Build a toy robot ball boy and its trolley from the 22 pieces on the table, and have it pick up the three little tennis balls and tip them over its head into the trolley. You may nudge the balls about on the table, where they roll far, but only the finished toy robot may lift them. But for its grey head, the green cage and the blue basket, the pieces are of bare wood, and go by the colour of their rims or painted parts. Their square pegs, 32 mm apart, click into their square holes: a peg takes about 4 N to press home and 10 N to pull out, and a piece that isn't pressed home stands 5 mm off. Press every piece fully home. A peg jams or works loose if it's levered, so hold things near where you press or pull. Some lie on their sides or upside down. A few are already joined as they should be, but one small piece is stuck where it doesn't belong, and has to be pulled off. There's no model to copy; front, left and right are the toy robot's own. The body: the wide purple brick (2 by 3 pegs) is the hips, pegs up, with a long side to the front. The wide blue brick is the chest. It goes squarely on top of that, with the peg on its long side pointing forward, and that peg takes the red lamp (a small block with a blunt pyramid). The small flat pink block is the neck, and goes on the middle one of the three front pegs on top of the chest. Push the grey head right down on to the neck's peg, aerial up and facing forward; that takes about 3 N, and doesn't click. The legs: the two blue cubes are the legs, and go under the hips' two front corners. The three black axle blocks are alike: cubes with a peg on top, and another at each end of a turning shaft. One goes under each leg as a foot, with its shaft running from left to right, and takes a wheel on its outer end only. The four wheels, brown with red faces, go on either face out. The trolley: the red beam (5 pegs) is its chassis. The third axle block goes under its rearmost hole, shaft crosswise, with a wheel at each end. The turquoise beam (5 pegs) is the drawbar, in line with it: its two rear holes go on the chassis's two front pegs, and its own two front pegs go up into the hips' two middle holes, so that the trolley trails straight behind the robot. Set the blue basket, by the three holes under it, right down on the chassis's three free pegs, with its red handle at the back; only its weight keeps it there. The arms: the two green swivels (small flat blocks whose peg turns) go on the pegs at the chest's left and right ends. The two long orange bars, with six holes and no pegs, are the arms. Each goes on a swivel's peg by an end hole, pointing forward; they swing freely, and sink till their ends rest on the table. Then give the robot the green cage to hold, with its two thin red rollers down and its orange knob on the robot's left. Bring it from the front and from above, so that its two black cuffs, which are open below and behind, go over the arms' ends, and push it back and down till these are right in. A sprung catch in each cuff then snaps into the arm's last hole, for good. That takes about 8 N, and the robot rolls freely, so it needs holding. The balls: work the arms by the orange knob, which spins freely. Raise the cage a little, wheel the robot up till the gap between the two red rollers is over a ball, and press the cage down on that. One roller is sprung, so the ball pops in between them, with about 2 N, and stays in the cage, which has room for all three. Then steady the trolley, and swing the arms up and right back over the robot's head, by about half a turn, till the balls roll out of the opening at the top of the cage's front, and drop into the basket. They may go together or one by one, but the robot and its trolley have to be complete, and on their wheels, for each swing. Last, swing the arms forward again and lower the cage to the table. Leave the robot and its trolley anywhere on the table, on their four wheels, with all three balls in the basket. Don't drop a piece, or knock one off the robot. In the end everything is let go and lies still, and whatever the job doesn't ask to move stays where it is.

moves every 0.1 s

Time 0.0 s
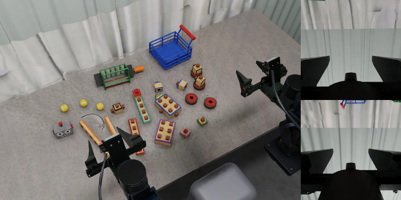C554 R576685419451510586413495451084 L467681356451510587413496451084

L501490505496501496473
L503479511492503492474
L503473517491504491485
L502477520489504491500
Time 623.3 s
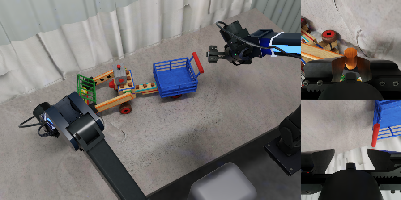C554 R563700445493580559401489503078 L444737405547566559425565487022

L497516498
L496517497
L496517497
L496515496499499501490
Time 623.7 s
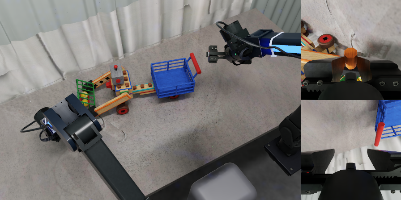C554 R563700445493580559401489503078 L443743404547565559426566488022

L498515496
L499516495497499501490
L499518493496499501490
L499513494496499501490
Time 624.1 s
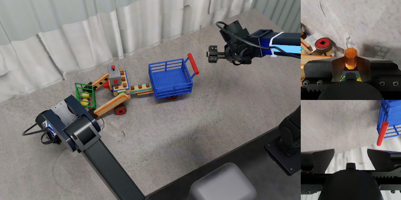C554 R563700445493580559401489503078 L443747404547565560425565488022

L499507496
L501498497498499499490
L503491497
L505484497
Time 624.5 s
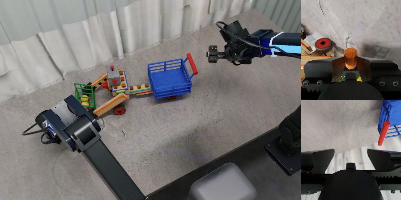C554 R563700445493580559401489503078 L443745404546566559425564486022

L506480498
L507480498
L507481498
L500484497
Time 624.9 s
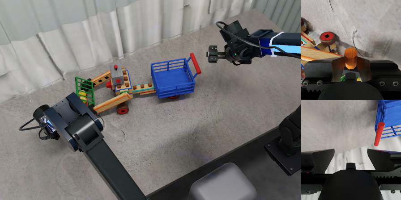C554 R563700445493580559401489503078 L443738404545566559425564486022

L494487495
L483492493
L476495491
L483500491
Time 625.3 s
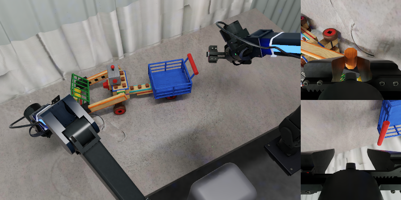C554 R563700445493580559401489503078 L436735403546566560425565487022

L486501491
L488502493
L489502493
L490502492
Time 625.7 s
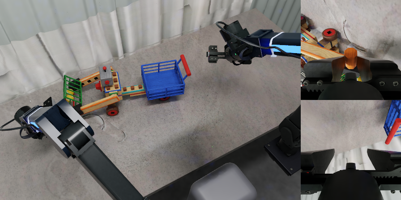C554 R563700445493580559401489503078 L430735402545566560425564486022

L495501493
L498501494
L499502495
L497502494
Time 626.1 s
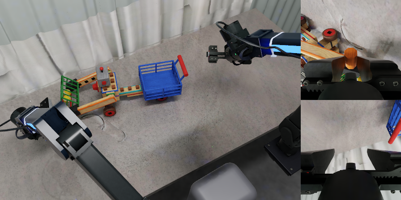C554 R563700445493580559401489503078 L427735401546566559425564486022

L495501494
L495501494
L496501494
L499501495
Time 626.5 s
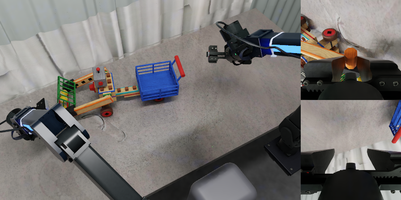C554 R563700445493580559401489503078 L424735400545566560424564486022

L502502495
L505502496
L505502496
L505502496
L505502496
L504502496
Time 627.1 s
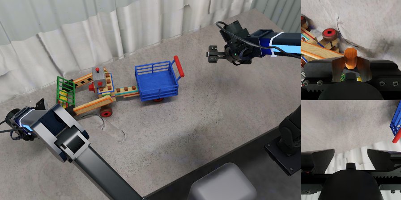C554 R563700445493580559401489503078 L424735400545566560425564486022

L503502497
L502501498
L502500499
hold
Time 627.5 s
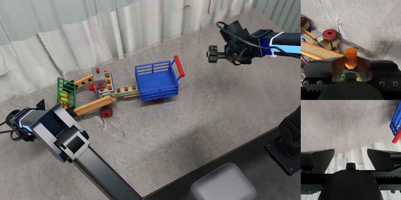C554 R563700445493580559401489503078 L425735400546566559425565486022

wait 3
L499504500
L498508500
L497514500
L495517499
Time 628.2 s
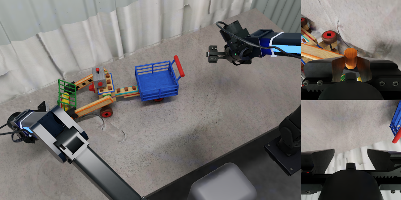C554 R563700445493580559401489503078 L425738400548564559427567487022

L493518498
L492519498499500503490
L493519497498500504490
L494520496496499504490
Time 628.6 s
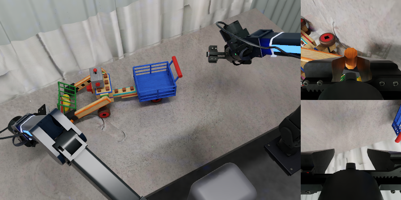C554 R563700445493580559401489503078 L424743400549563561427567489022

L495518496495499504490
L495515496496499503490
L495515496495499503490
L495515496495499503490
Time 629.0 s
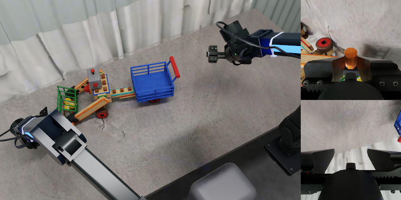C554 R563700445493580559401489503078 L424746399548564560426567488022

L494511496496499503490
L494512496496499503490
L494515496496499503490
L494514496496499503490
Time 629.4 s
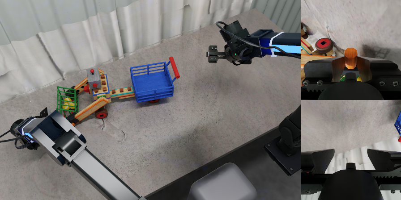C554 R563700445493580559401489503078 L424747399549563560427567489022

L493512495495498504490
L493511495495498504490
L493511495494498504490
L493510495494498504490
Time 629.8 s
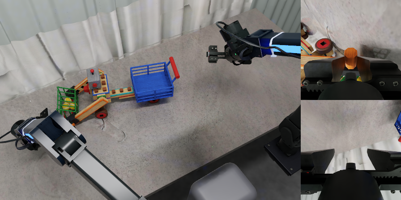C554 R563700445493580559401489503078 L425748400549563561427568490022

L493510495494498504490
L493509496495499503490
L494508495495499503490
L497507496496499502490
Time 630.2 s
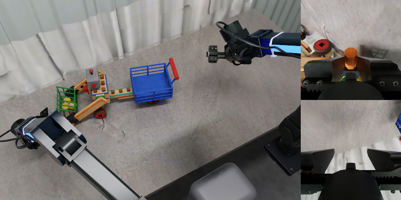C554 R563700445493580559401489503078 L424749400548564560425566489022

L499506496497499501490
L498504495497499501490
L498504496497499501490
L498504496497499501490
L498504496497499501490
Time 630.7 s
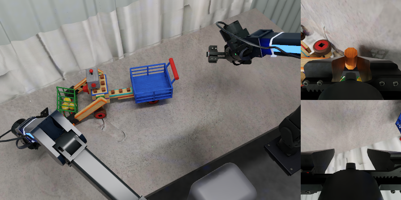C554 R563700445493580559401489503078 L424749400548565560425565489022

L497503496497499501490
L497502495497499500490
R486505504503499503460 L496502496497499500490
R472509508507499507460 L497502496
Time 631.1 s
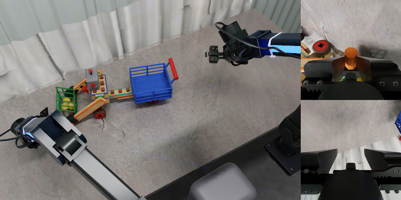C554 R560702446491579561401487502054 L423749400547566558424564488022

R475507508507499506468 L498502496
R473504507508500507487 L499502497
R468506507510500509500 L499502497
R476506504507500507500 L499502497
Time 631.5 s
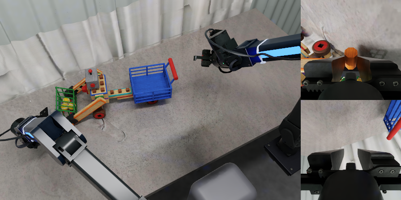C554 R550705447483572567402479498031 L423749400547566558424564488022

R475503503507500509500 L499502497
R469504502509500510500 L499502497
R463507497509499512500 L500502497
R463505495509499514500 L499502497
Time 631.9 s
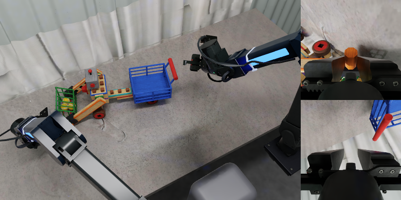C554 R538708446473563573406467493031 L423749400547566558424564487022

R467502493509499515500 L500502498
R471501492508499513500 L500501498
R480499494506500510500 L500501498
R484500496504500509500 L500502498
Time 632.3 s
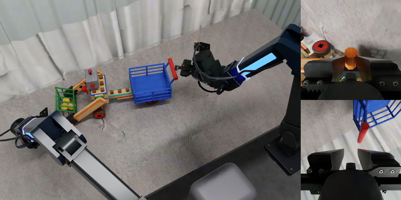C554 R528709443463552577412455488031 L423749400547566558424564487022

R485502496503500508500 L500502498
R486503496503499507500 L500501498
R490502497503500505500 L500501498
R492502500502500503500 L499501498
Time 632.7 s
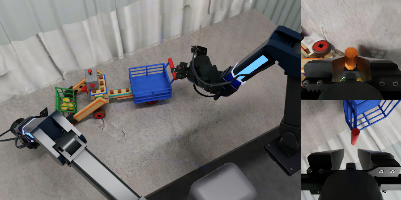C554 R523709442459546578415449486031 L423749400547566558425564487022

R493503501501500503500 L500501498
R494503503 L500501498
R493503502501500502500
R492504502501499502500
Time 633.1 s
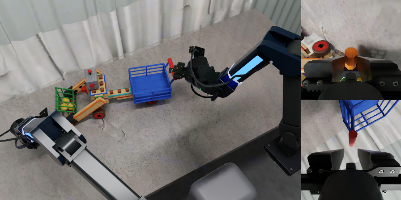C554 R521710443458544579417447485031 L423749399547566558425564487022

R494504501
R497502500
hold
hold
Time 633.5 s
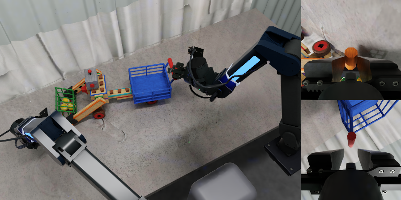C554 R520711444457543579417446485031 L423749399547566558425564487022

R499502499
R499502499
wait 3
R497503502500501501500
R493506505500503501500
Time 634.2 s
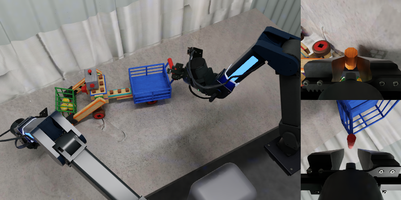C554 R519712444457544579418445485031 L423749399547566558425564487022

R495504504
R498502506
R499502508
R498503509
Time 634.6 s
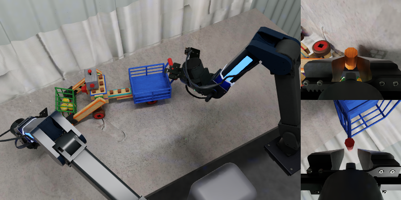C554 R517713446458543580418445486031 L423749399547566558425564487022

R498503508
R499501505500500499500
R499501505
R498503506
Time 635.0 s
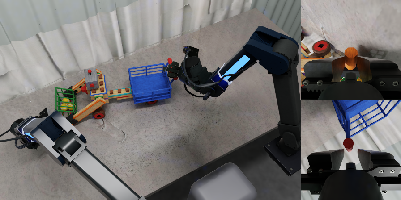C554 R516714448458543580418445487031 L423749399547566558425564487022

R499504505
R501503503
R501501502
R501501501500500499469
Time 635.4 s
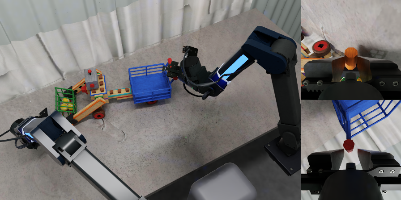C554 R515714449458543580418445487024 L423749399547566558425565487022

R501501501500500499469
R501502501500499499483
R501501500500499499484
R501501500500500499484
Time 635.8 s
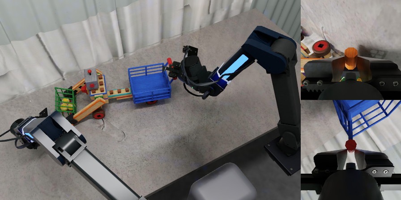C554 R515714449458543580418445486017 L423749399547566558425565487022

hold
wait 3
L496493498
L493486498
R501502500 L489475498
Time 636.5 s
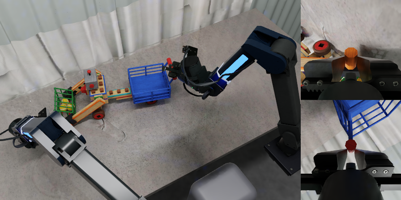C554 R515714449458543580418445486017 L422747398547568556425565485022

R502502500 L486467500
R503502501 L486459502504501500490
R504502501500501500490 L487454504505501500490
R504502501 L492451506506501500490
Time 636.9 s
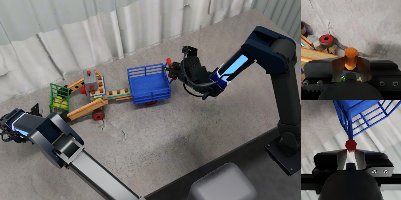C554 R515714449457543579418445486017 L418738396548570553425564482022

R503502501 L496449508507501500490
R503502502 L500447512509502500490
R503501502 L504445515510502499490
R503501502 L508445515511502499490
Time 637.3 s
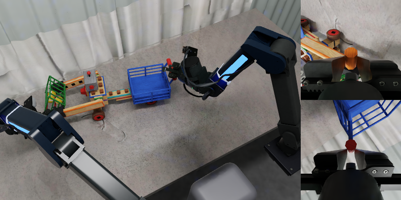C554 R515715449457543579418444486017 L416726395546573551425562479022

R503501501 L513444516511503498490
R502501501 L518444518511503498490
R502500501 L522446519511503498490
R502500501 L525447519511503498490
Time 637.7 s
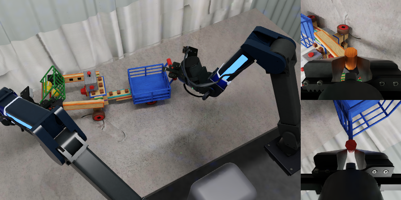C554 R515715449457543579418444486017 L418713395544574551424561477022

R502500501 L529449520512504498490
L534451521512505497490
L537452522512505497490
L542455523512505496490
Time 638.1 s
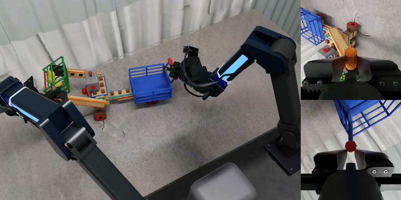C554 R516715449459543581417446487017 L425702397542574552423559477022

R498500499 L545457523511505496490
R496500498 L548461524511505495490
R495501497498498502490 L551464524511506494490
R495501497498498502490 L555468524511507493490
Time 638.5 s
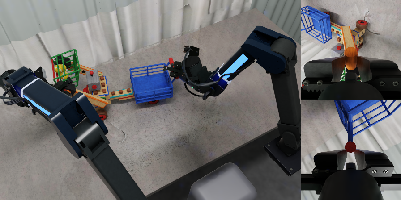C554 R517715450461543581416447488017 L434694399539575553422558476022

R494500496499498502490 L559472524511507493490
R493500496499497503490 L560476525511507493490
R492501495498496503490 L561481525510508493490
R490501494498495503490 L561488524508508493490
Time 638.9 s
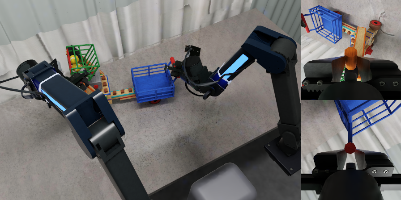C554 R519715451463543583416447489017 L448688403540572556423560477022

R489501494498495503490 L560494523507508493490
R489501494498495503490 L558502521506508495490
R489501494498495503490 L552508519505507497490
R490500494498495503490 L543514516504505500490
